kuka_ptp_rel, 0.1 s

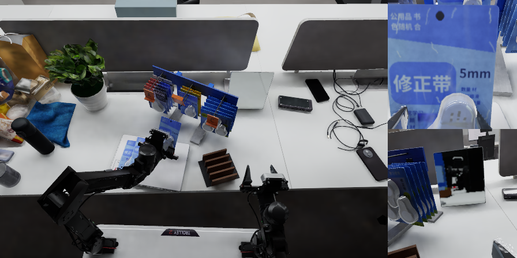R joints 5 2 2 3 0 6, 247 -287 189, 100 7 1, 7 -99 -12, 88. L joints -37 93 40 34 -18 -1, 392 74 122, 88 -30 -37, -34 -94 -5, 57. Camera -103 -48 987, 54 0 -84, 3 -100 1

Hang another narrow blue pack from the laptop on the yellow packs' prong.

R: GRIP(87.8)
L: PTP_REL {A1 0.41, A2 3.58, A3 -0.31, A4 7.92, A5 1.62, A6 0.74}
L: GRIP(15.3)
